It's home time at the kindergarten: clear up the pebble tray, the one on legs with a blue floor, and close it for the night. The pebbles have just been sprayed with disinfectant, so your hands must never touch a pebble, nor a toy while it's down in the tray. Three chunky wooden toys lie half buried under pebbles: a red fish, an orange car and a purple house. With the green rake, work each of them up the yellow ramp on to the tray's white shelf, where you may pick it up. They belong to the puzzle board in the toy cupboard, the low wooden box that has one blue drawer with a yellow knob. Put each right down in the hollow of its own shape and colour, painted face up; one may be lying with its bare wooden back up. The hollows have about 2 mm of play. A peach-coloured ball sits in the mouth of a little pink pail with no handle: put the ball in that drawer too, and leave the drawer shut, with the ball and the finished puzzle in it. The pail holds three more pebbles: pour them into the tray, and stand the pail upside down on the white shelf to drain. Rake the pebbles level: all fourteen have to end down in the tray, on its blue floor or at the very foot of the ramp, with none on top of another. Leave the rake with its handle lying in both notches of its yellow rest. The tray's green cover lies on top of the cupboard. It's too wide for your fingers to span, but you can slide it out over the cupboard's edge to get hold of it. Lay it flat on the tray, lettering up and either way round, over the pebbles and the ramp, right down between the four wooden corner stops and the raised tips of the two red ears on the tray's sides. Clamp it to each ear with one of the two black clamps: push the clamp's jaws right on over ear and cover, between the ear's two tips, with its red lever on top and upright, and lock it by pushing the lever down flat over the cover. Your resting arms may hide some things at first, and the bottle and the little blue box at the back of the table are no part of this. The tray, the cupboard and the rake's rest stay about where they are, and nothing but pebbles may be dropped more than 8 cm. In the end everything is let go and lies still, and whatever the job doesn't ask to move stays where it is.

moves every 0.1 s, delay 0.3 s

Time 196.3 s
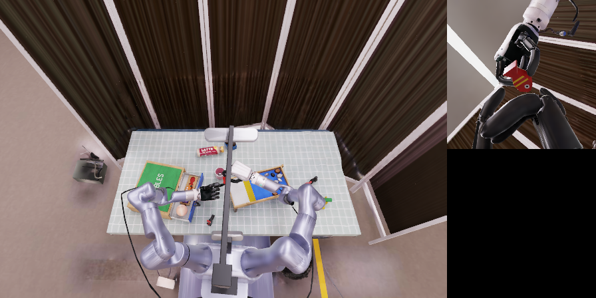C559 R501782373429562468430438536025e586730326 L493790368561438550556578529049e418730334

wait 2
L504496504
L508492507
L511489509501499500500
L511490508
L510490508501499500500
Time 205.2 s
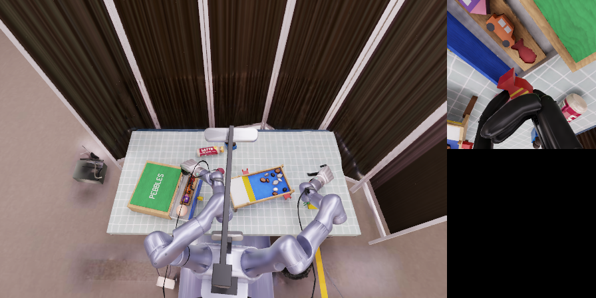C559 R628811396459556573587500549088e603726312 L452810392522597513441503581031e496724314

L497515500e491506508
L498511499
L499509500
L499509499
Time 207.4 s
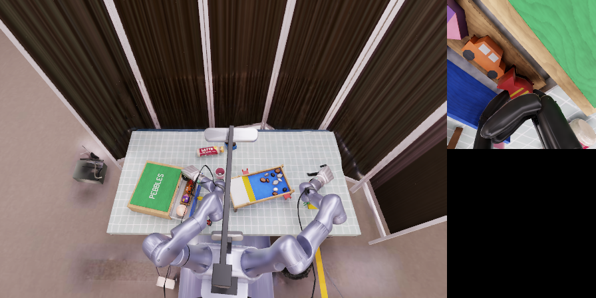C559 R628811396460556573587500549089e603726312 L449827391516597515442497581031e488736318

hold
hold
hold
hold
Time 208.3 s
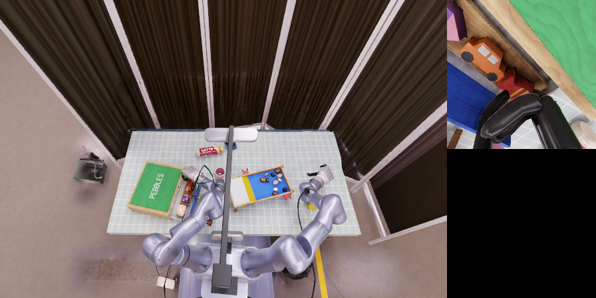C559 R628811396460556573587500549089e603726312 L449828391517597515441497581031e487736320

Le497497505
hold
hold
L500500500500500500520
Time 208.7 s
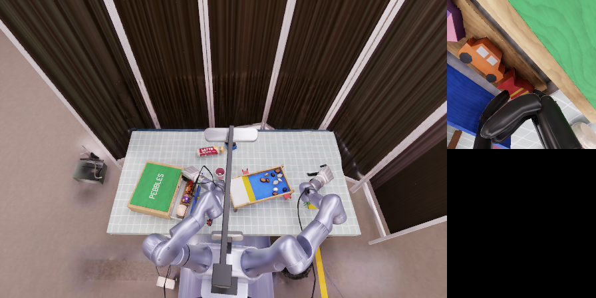C559 R628811396460556573587500549089e603726312 L449829391516597515441497581031e486736321

L500500500500500500520
L500500500500500500516
L500500500500500500505
hold
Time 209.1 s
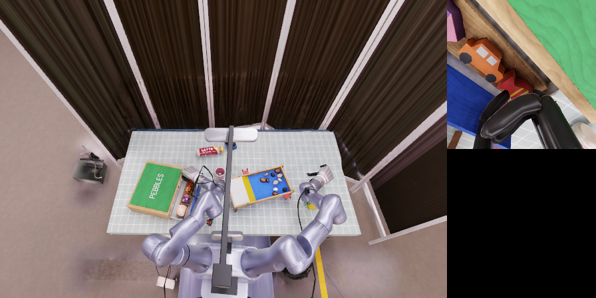C559 R628811396460556573587500549089e603726312 L449829391516598515442497581034e485736321

hold
R500503500
R500505500
R500507500
R500508500
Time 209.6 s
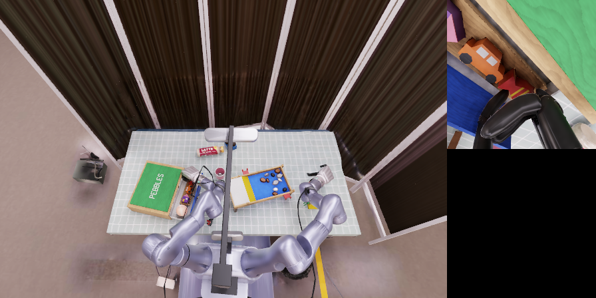C559 R628811396460556573587500549089e603726312 L449829391516598515442497581039e485736321

R499508499
R499508499
R500508499
R500508499
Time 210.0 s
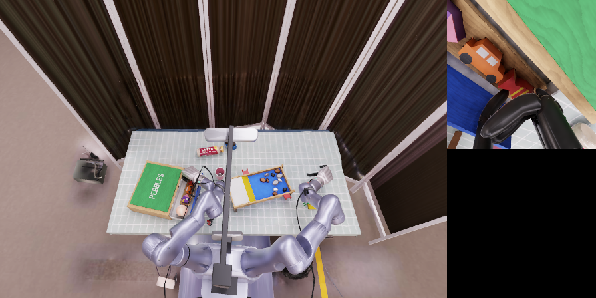C559 R628813396460555573587499549089e602729313 L449829391516598515442497581039e485736321

R500508499
R500508499
R500509499
R500509499
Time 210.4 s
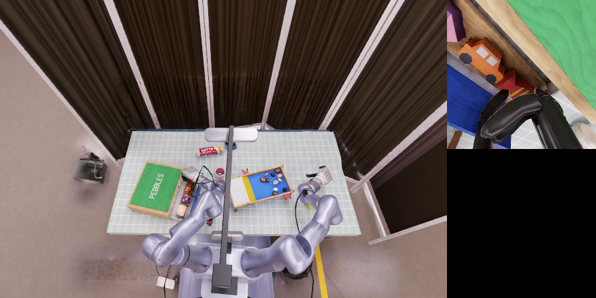C559 R628816396460555573587499549089e601731313 L449829391516598515442497581039e485736321

R500508499
R500508499
R500508499
R499509499
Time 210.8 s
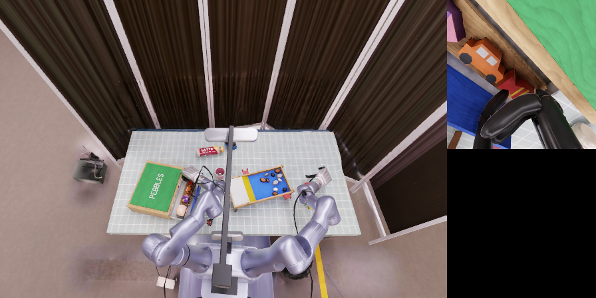C559 R628819396460555573587499549089e600734313 L449829391516598515442497581039e485736321

R499508499
R499508499
R500508499
R500508499
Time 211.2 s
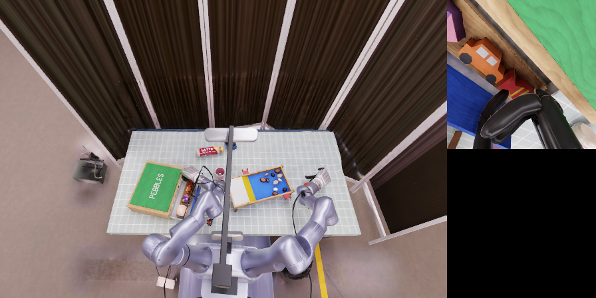C559 R628822396460555573587499549089e599736313 L449829391516598515442497581039e485736321

R500508499
R500500500
R500500500500500500500
hold
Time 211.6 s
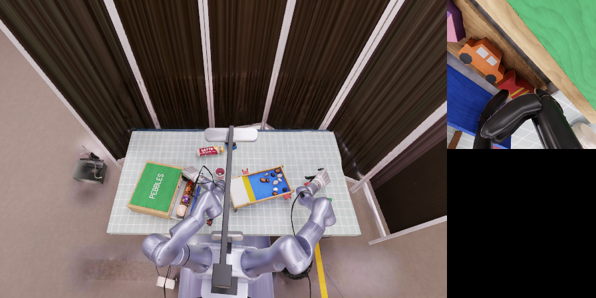C559 R629824397461555573587498548089e598738313 L449829391516598515442497581039e485736321

hold
R499503500
R499505500
R498504499
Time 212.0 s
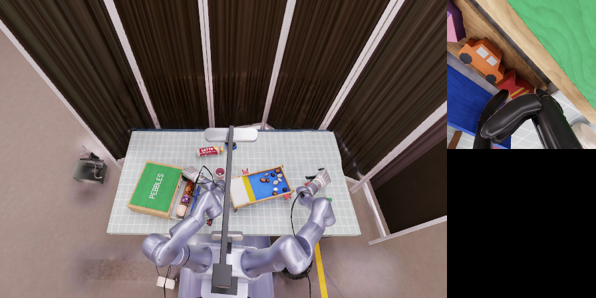C559 R629824397461555573588498548089e598739313 L449829391516598515441497581039e485736321

R497504498
R497504498
R497504498
R497504498
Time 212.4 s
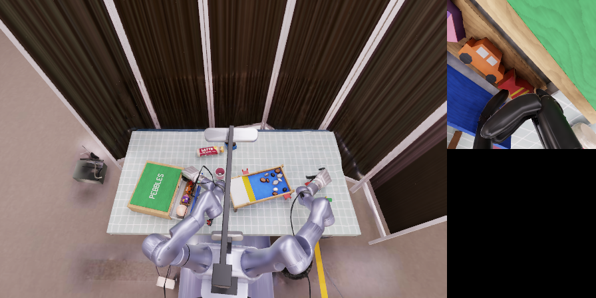C559 R630824397462555574588497548089e598738313 L449829391516598515441497581039e486735321

R497504498
R497504498
R497504498
R497482499 L500484500
R497460499 L500468500
R507457499498500498500 L503460503
R513468496496500496500 L504463502500502499500e509460500
R506484496497500498500 L502475501e504470502
R506493496496500497500 L502475501500504500500
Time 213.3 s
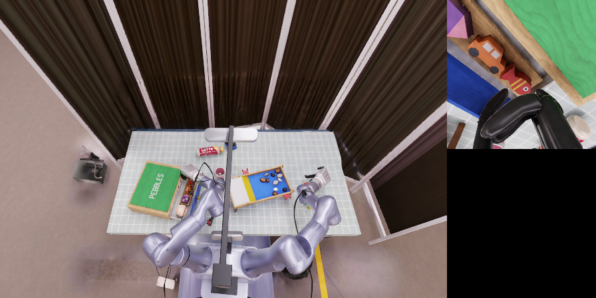C559 R628816396460557572587499549089e601732313 L448820391516598515441497581039e489728321

R508499492492499495500 L502470499500506500500
R507498493493499495500 L502468501500506500500
R507498494494499496500 L502468502500507500500
R507499493493498496500 L501466501500509500500
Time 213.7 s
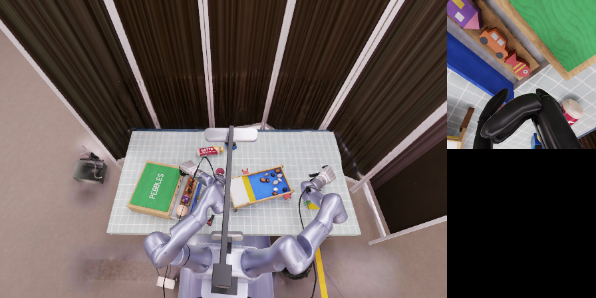C559 R630811393462564567587500550089e603724313 L449809391517598514444498583039e492716320

R507499494493499496500 L501467502500509500500
R505498497496500497500 L502480501500505500500e501483493
R502497500 L502484501500504500500e500486495
R503497500 L500484499499505500500
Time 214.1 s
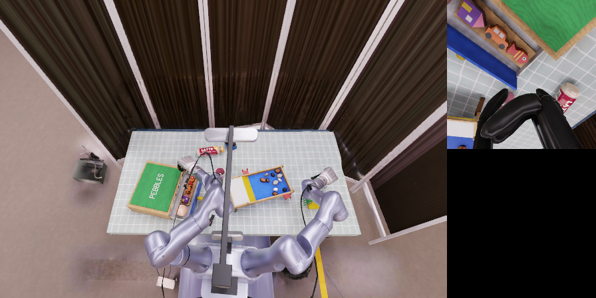C559 R633812390464574557585501552089e602722314 L449794391518598512454498589039e496705314

R503497501 L500483500500504500500
R502498501 L501486500500504500500
R502498501 L501489501500503500500
R502498500 L499491501
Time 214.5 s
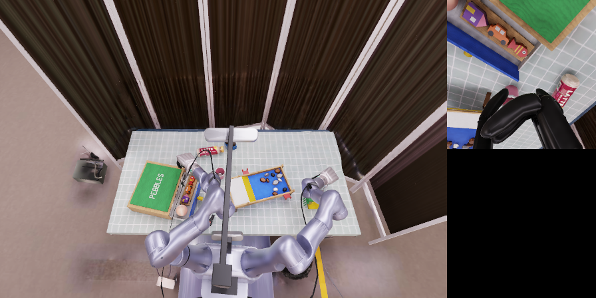C559 R633812389465574557585501552089e602721315 L449788391519598511459498591039e496701311

R502498500 L500492500500502500500
R501498501 L500492500
R501498501 L500492500500503501500
R502498500 L500494500
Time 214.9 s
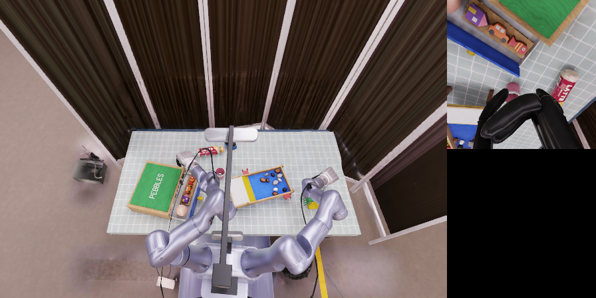C559 R633812389465574557585500552089e602721315 L449784391520597511462498592039e497699309

R502498500 L499496500
R502498500
R502498501
R502498501
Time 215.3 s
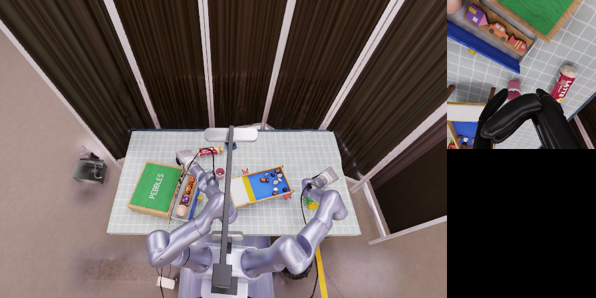C559 R633812390465574557585501552089e602721315 L450781391520597510464498593039e498699306

R501498500
R501499500
R502499500
R502499500
R501498501
R501498501
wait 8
R501503500
R501506500
R499509499
R498510499
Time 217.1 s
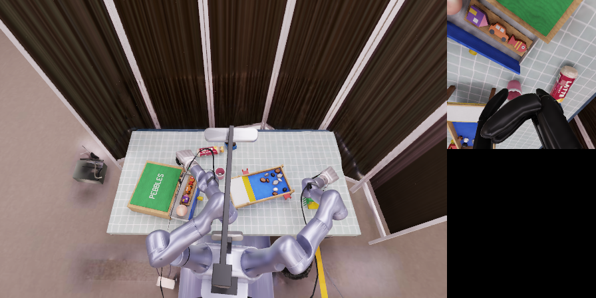C559 R633811390465574557585500552089e602721315 L449781391520598510464498593039e498699306

R499509499
R498509499
R498509499
R499509499
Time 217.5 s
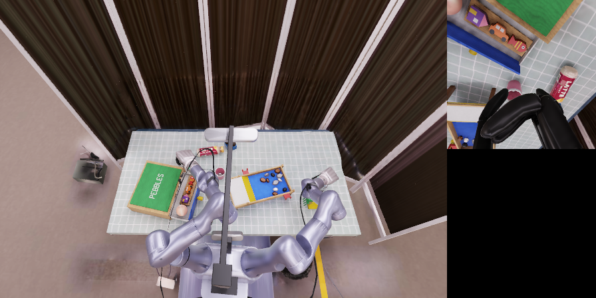C559 R634814390466575557586499552089e601723315 L449781391520598510464498593039e498699306

R499509499
R499510499
R499510499
R499509499
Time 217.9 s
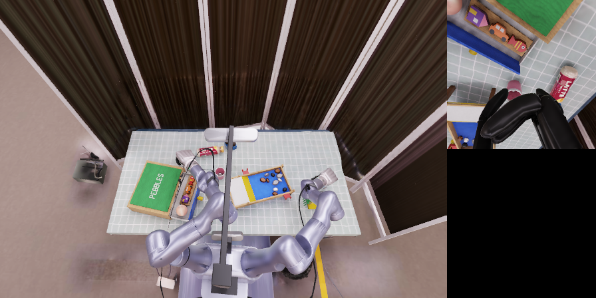C559 R634816390466575557586499552089e601726315 L449781391520598510464498593039e498699306

R499509499
R498509499
R498510498
R499510499
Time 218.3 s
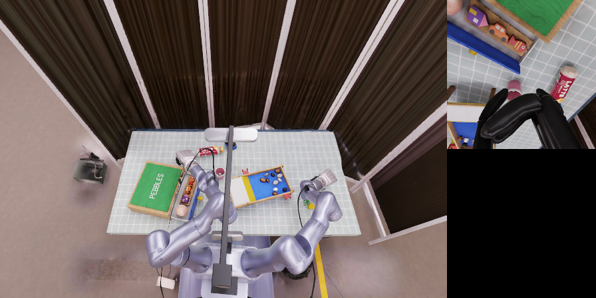C559 R634819390466575557586499552089e600728316 L449781391520598510464498593039e498699306

R499510499
R499509499
R498509499
R499509499
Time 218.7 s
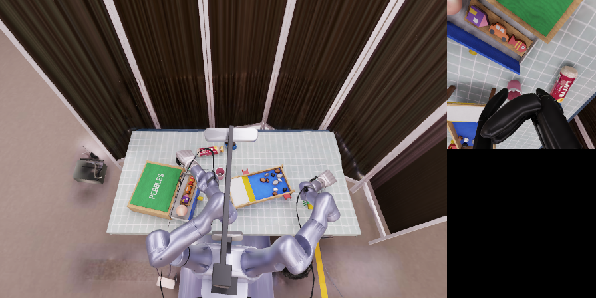C559 R634822390466575557586499552089e599731316 L449781391520598510464498593039e498699306

R498509499
R498509499
R498510499
R499510499
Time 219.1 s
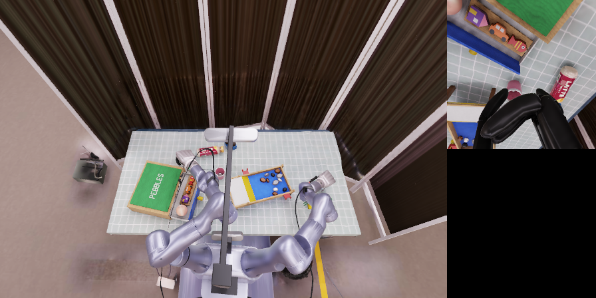C559 R634824390466575557586499552089e598733316 L449781391520598510464498593040e498699306

R499510498
R499509498
R498509499
R498509499
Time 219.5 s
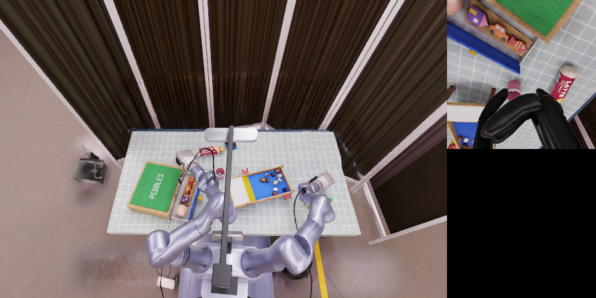C559 R634827390466575557586499552089e597736316 L449781391520598510464498593040e498699306

R498509499
R498509499
R498510499
R498510499
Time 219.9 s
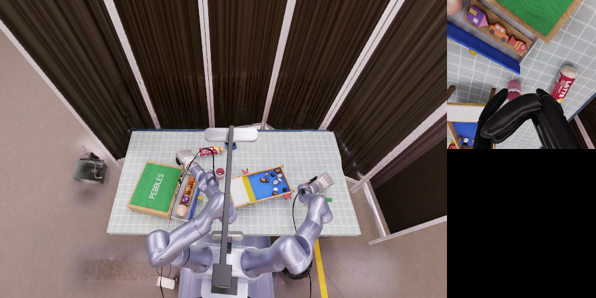C559 R634830390466575557586499552089e595739316 L449781391520598510464498593040e498699306

R500500500
R500500500500500500500
hold
hold
